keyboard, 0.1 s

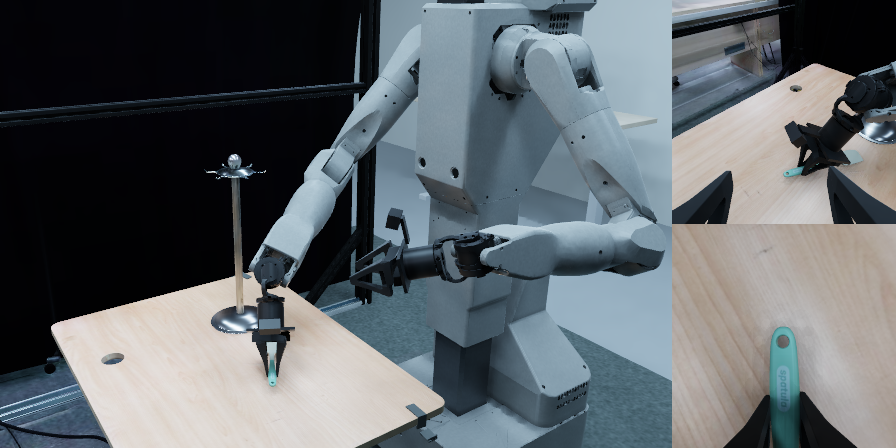R -135 754 1155, 5 84 -55, -100 1 -8, 17. L 43 483 1065, -94 26 21, 22 0 98, 58. Base. Camera 775, 0 34 94, 100 0 0

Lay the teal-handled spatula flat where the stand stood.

R> f1 s2 z23
